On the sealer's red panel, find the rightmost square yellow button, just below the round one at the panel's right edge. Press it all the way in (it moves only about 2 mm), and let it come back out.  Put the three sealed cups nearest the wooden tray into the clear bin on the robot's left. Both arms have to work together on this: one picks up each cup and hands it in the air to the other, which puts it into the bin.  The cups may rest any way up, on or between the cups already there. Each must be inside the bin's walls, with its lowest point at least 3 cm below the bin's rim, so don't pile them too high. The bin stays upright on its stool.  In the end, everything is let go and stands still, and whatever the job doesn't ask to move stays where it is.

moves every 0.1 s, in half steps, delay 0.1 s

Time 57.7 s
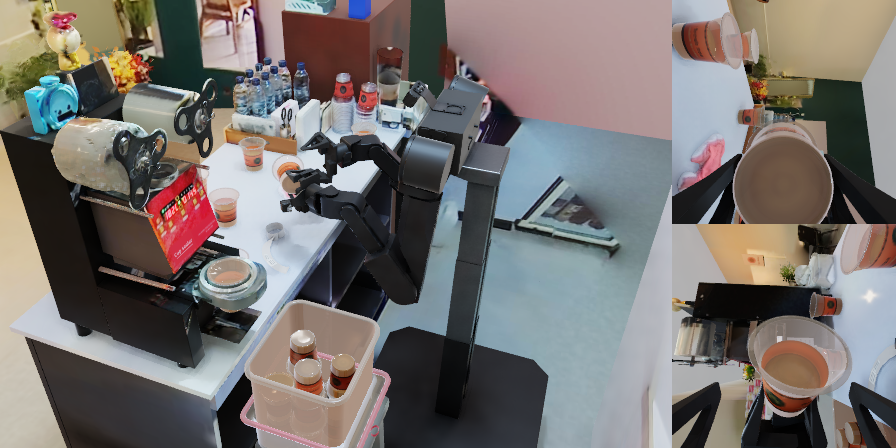C535 R471727655413503450499600507099e567773700 L462730632431506572496400505061e539778571

R540498566532516509500 L514502423473496498490
R539498564532518509500 L513496426474498500490
R541502563533518508500 L511500426472496501490
R542504556533516506500 L511500426471498499490
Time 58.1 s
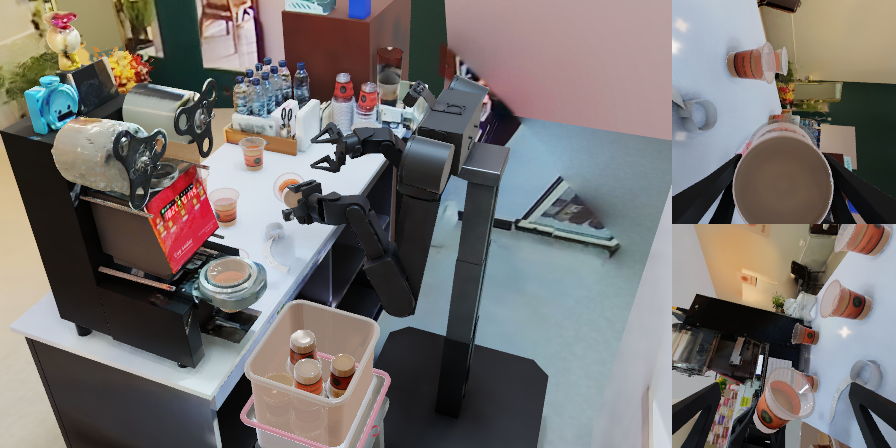C535 R477726670407507465496596529099e574769712 L463734618431524568489403522061e536774556

R538506551528514506500 L514504427471498497490
R532504541524512505500 L510504425471496499490
R523508525516508502500 L514506429472498496490
R519506514511504500500 L514510429472498494490
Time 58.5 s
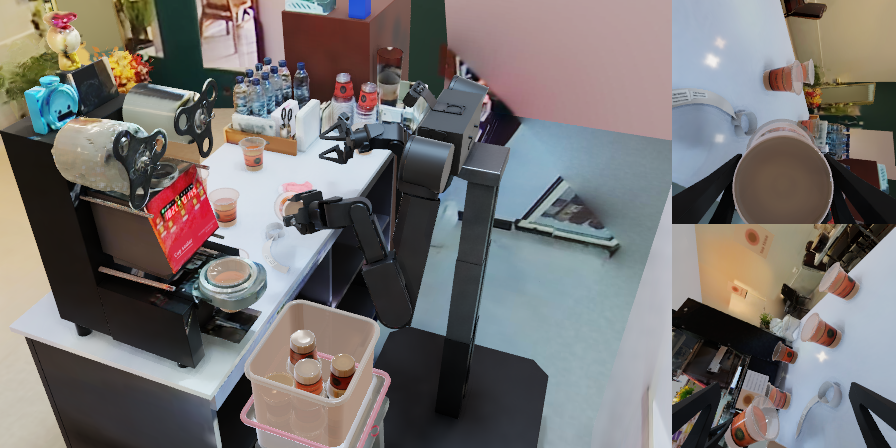C535 R483726680403509476496588547099e581765722 L465737604432540561483410540061e532766539

R513506505 L517508430471498497490
R508504499 L521512431470498495490
R506506498 L529516432469496493490e523496486
R506506498 L529512434468496496490e523502497
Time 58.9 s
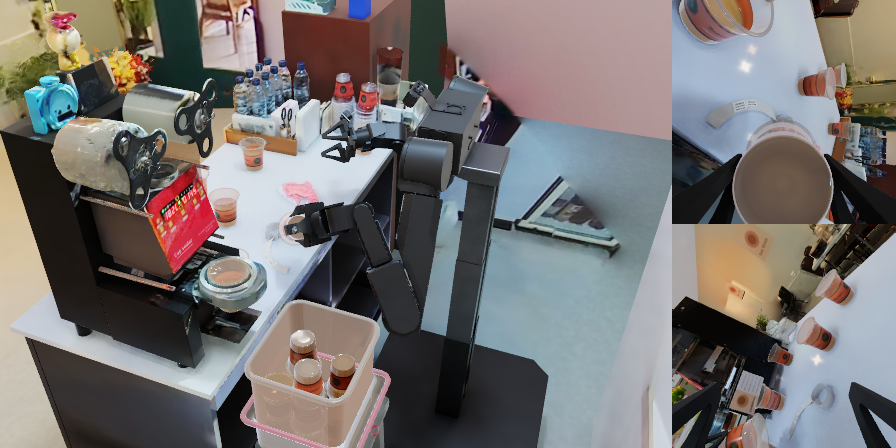C535 R484726682403509478496587550099e583764724 L467741589433555550478421557061e535757525

R506506498 L539524458477500490490e535494486
R504506498 L538532454476502488490
R504504498 L532524440472500490490
L523514428470496495490
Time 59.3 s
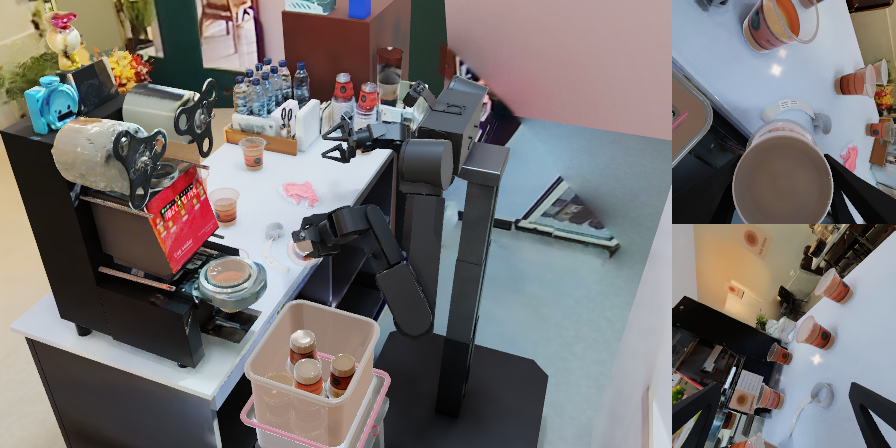C535 R485727681403509478497587550099e583764724 L474746579438568539473434570061e542754520

L525516434470498495490
L527520433471496492490
L526518431469496493490
L524516432469496493490
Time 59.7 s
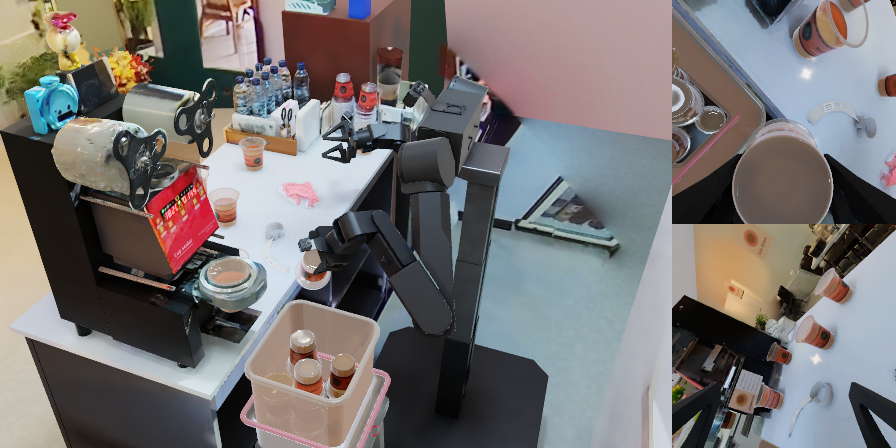C535 R485727681403509478497587550099e584764724 L479751566441577524469451581061e551745511

L529522439471498492490
L528524441469498493490
L536532444470494491490
Re503506490 L539536454470498491490
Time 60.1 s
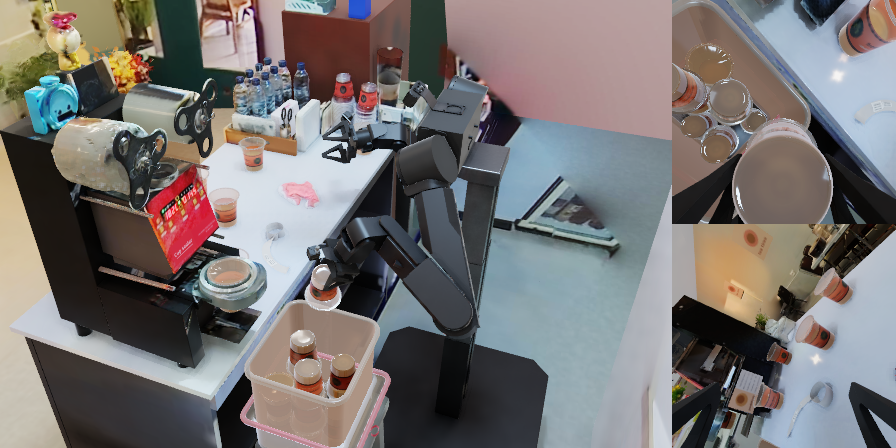C535 R485727681403509478497587550099e584764724 L486756554445583507465469588061e560736505

Re503506490 L524524475484500492490
L523522478486500493490
R497496499 L520518475481500497490
R499496498 L528526473482498492490
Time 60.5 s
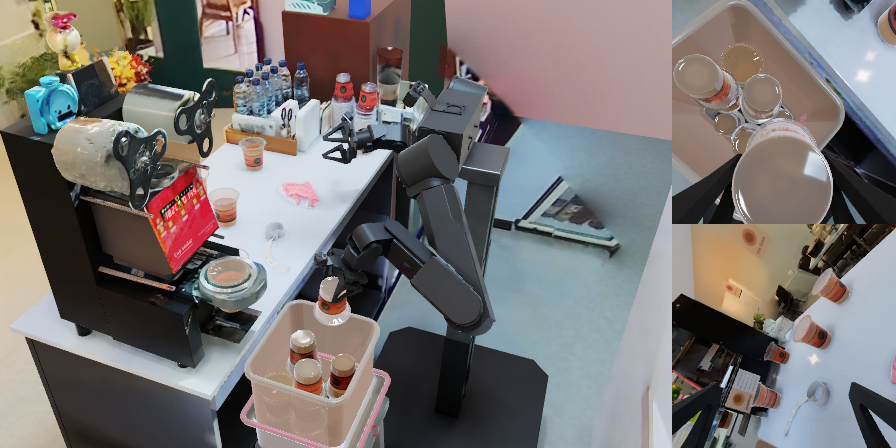C535 R485728682403510478498586551099e584765724 L491761548448585495463482591061e564730502

L518518486489500494490e516498502
L507508484488500498490e517504506
L513514484493498499490
L515516485492498497490
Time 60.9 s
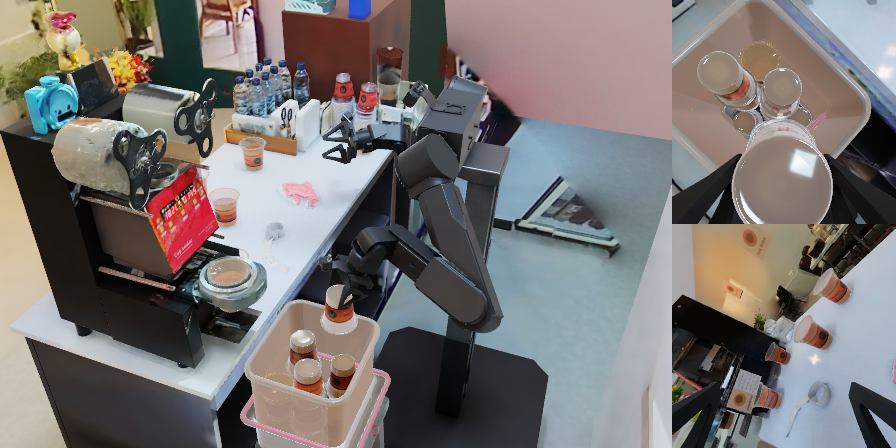C535 R485727681403510478497586551099e584765723 L494763546450586488463492593061e567729502

L520516485493496494490e513496501
L510510487493498499490
L510508492
L511510491495498498490
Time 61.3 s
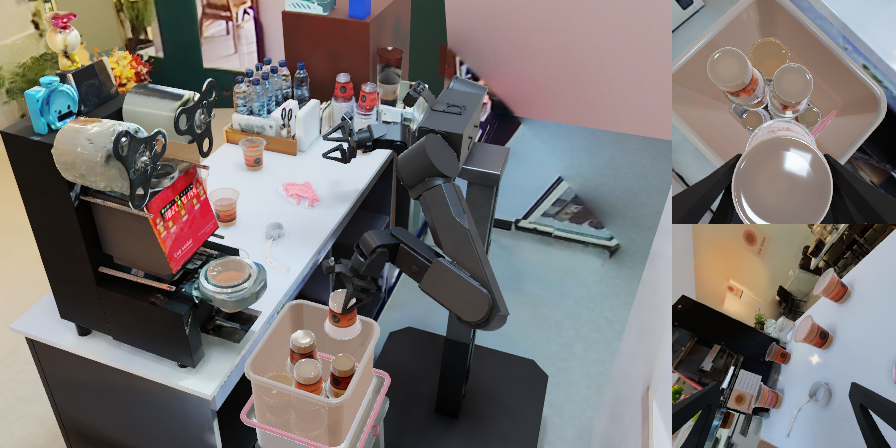C535 R485727681403510478497586550099e584765723 L497766544452586484462496593061e569728502

L511510489493498499490
L509510490495498498490
L505506491
L502502495
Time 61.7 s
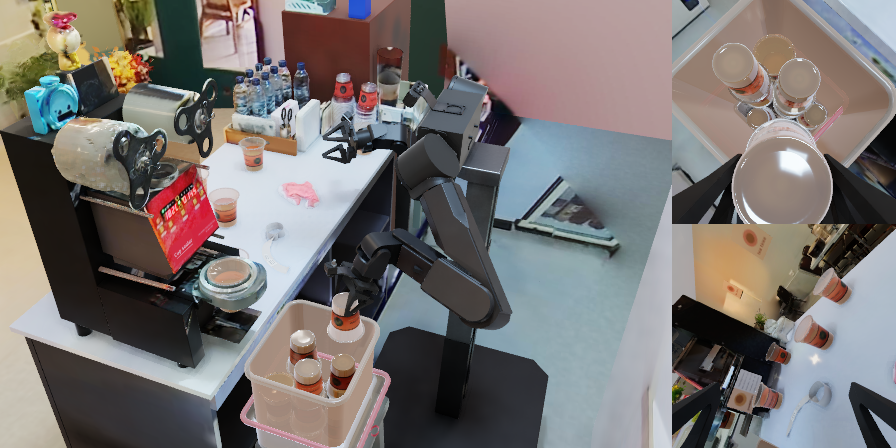C535 R485727681403510478497586550099e584765723 L498767543453586482463499593061e570728502

L503502497
L503502497
L502502495
L502500495
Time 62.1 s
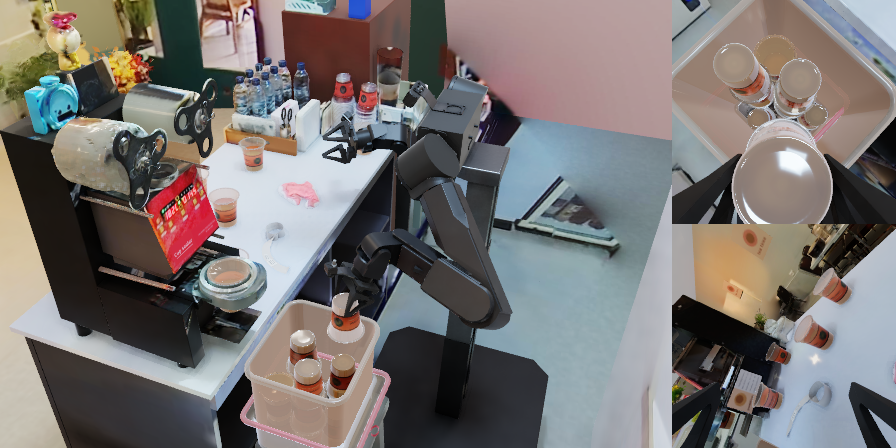C535 R485727681403510478497586550099e584765723 L498767542453586481462499593061e570728502

L504502498
hold
hold
L497512499
L496526500
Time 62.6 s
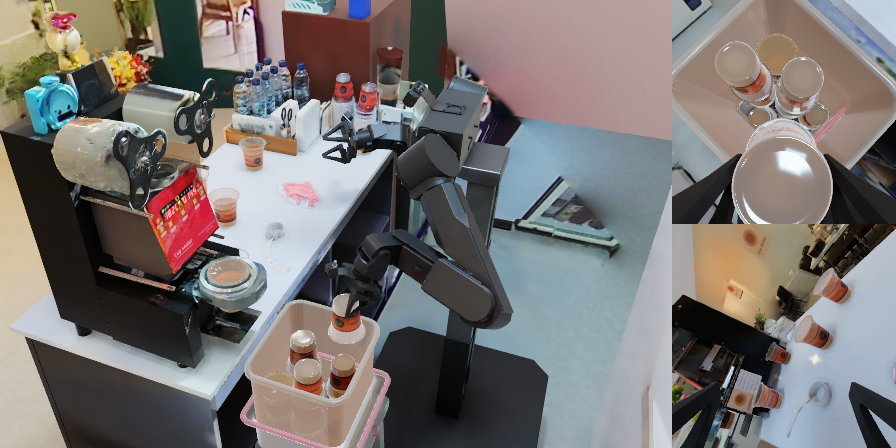C535 R485727681403510478497586550099e584765723 L498767542453586481462500592061e571728502

L498548501
L499562503
L499568503e535544538
L499568503e534544540
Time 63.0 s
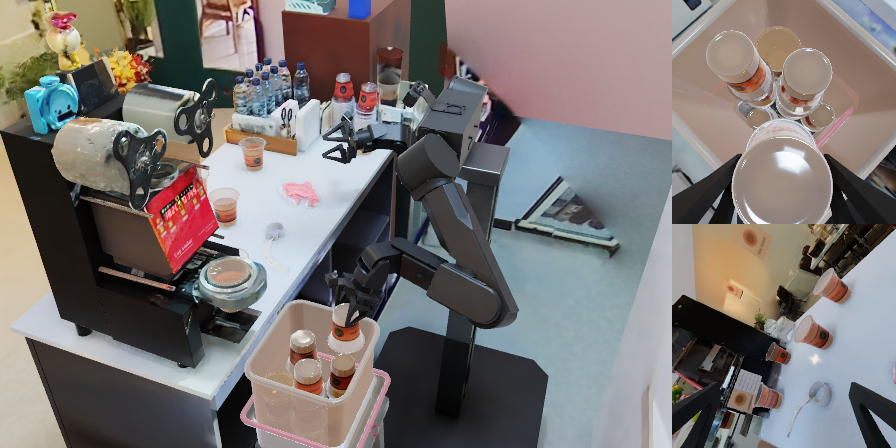C535 R485727681403510478497586550099e584765723 L498776542452586480462501593061e576732506

L500544500
L498540501
L493536503
L497538503
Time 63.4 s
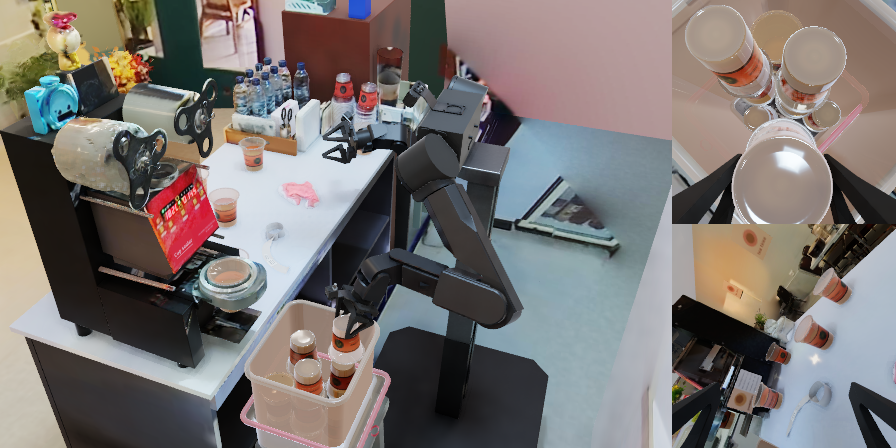C535 R485727681403510478497586550099e584765723 L498785541453586480462501592061e581737511

L500534504
L496528506
L496524506
L498518505
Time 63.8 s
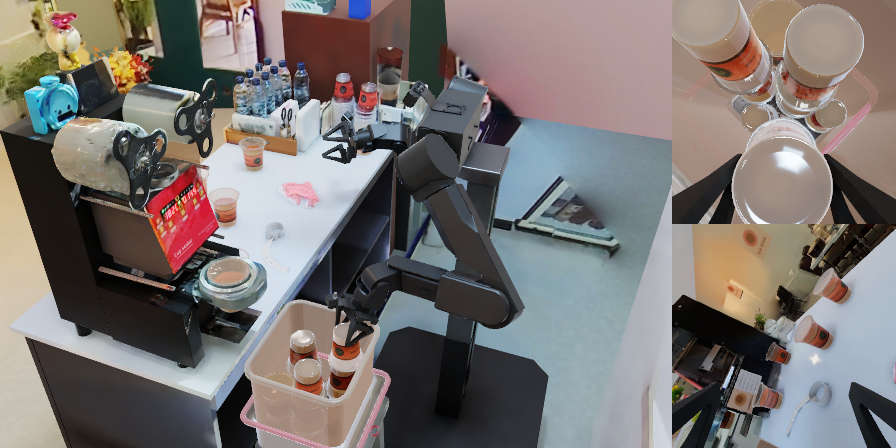C535 R485727681403510478497586550099e584765723 L499792541453586479461501592061e582740513

L494514507
L494516507e503516514
L495518509e504516516
L496512506
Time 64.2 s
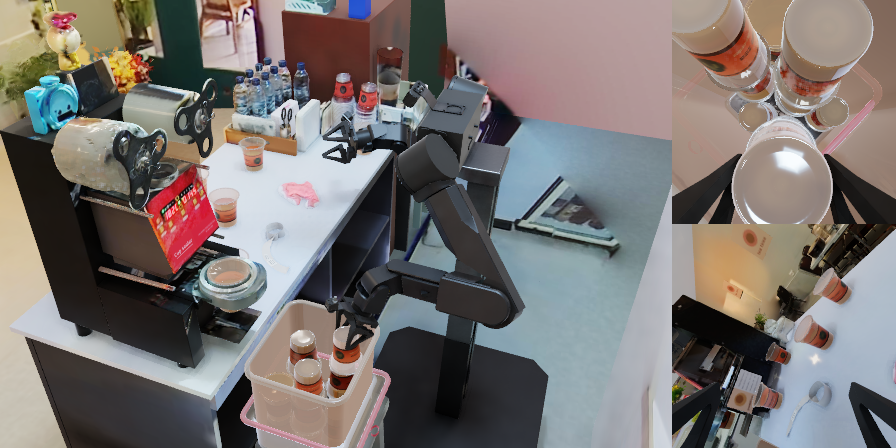C535 R485727681403510478497586550099e584765723 L499794542453586480462500592061e583741515

L498510501
L498512501
L498510501
L500510500
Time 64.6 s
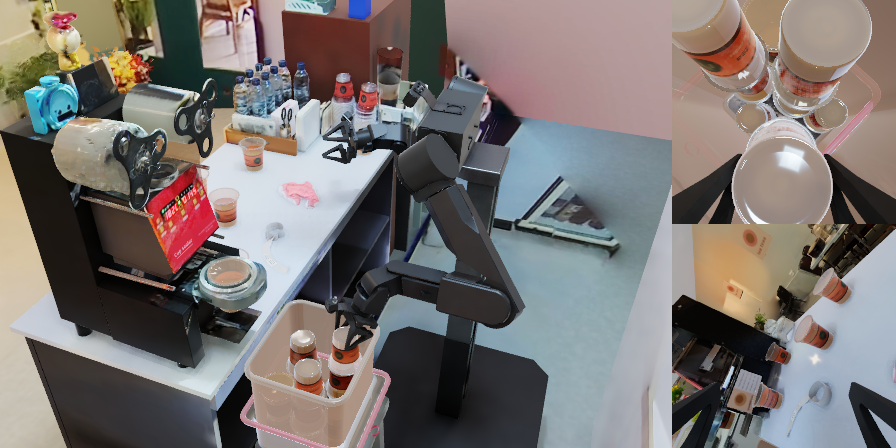C535 R485727681403510478497586550099e584765723 L498795542452586480462500592061e584742516

L498508501
L498508501
L498508501
L498508501
L500508500
L503508501
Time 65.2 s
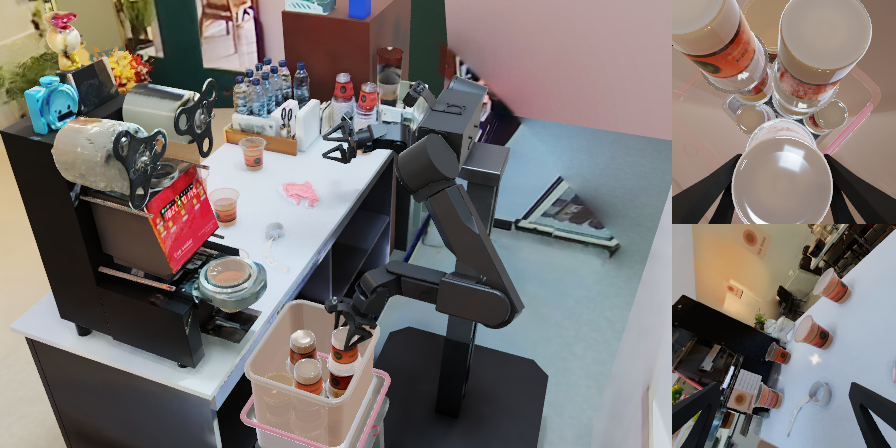C535 R485727681403510478497586550099e584765723 L498795542452585480462500592061e583742516

L503506501
L503506501
L503506501
L503506501
L503506501
L503506501
L503506501
L503506501
L503506501501500497521
L503506501501500497521
L503504501501500497518
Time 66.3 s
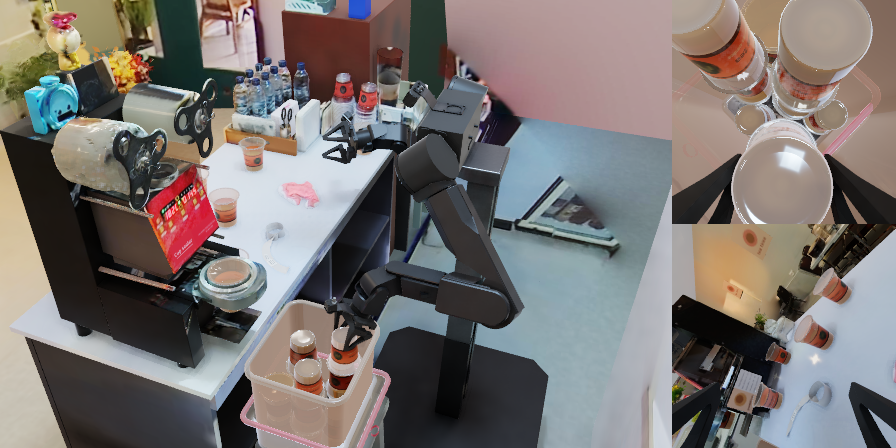C535 R485727681403510478497586550099e584765723 L498796541453586480461500592070e583742516

L497494503
L495490504
L495490504
L497494503
L497470503
L497448503
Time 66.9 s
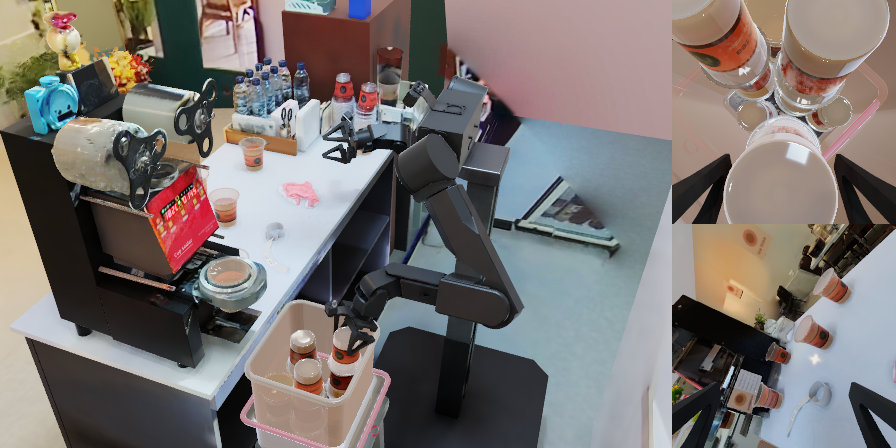C535 R485727681403510478497586550099e584765723 L499797542455587480461500592080e583742516

L492418501498502505505
L486400497496504506505
L482390499496506506510
L483388500498506505508
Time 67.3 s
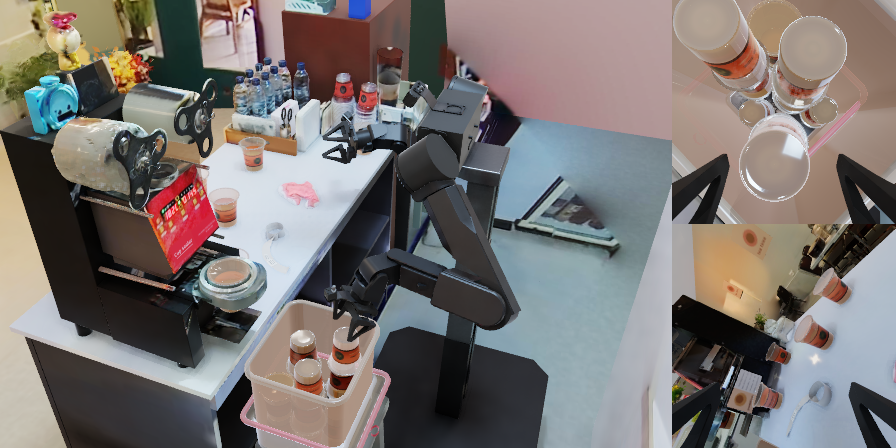C535 R485727681403510478497586550099e584765723 L498784543456588481460499591085e579739511

L482400503498506505511e444462458
L484412502496504506508e441462461
L488440503498502505507
L484456502496506506500
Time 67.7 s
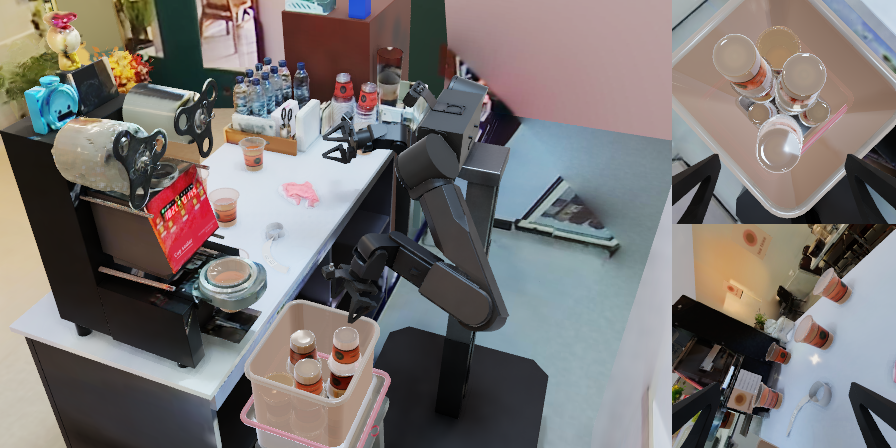C535 R485727681403510478497586550099e584765723 L498767543456588481460500592097e570732504

L490476502
L491484499498502505500
L493490499
L496492500e491490493
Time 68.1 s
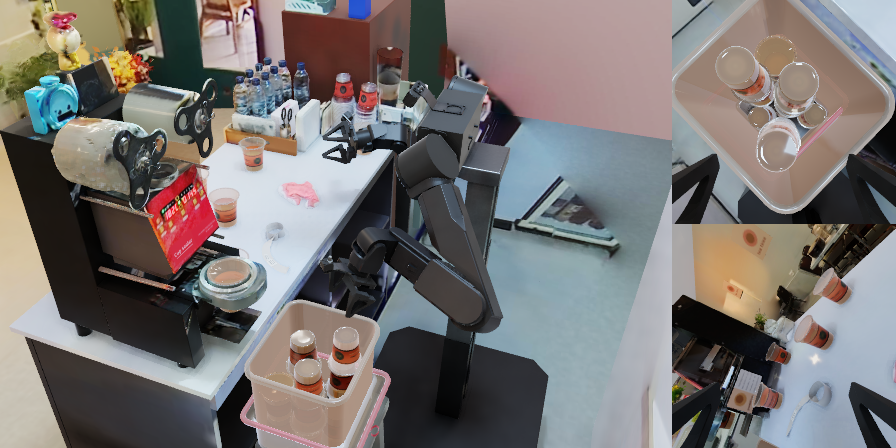C535 R485727681403510478497586550099e584765723 L497764543455587481461500592099e566730502

L497494499e491490493
L496494500
L500496500
hold
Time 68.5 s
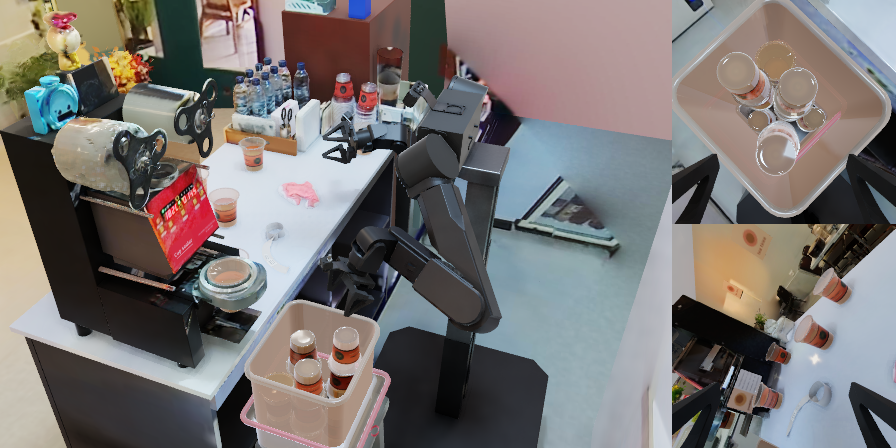C535 R485727681403510478497586550099e584765723 L496763543454587481461500592099e565729502

hold
hold
hold
hold
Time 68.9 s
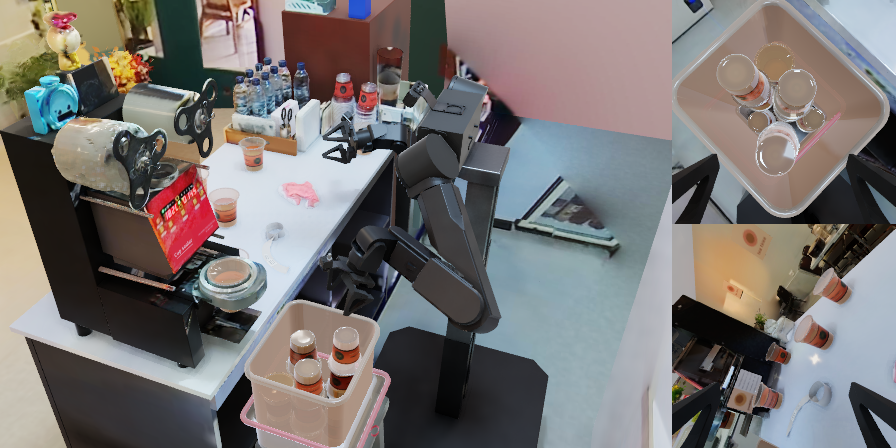C535 R485727681403510478497586550099e584765723 L495763543453586481461500592099e565729501

hold
hold
hold
hold
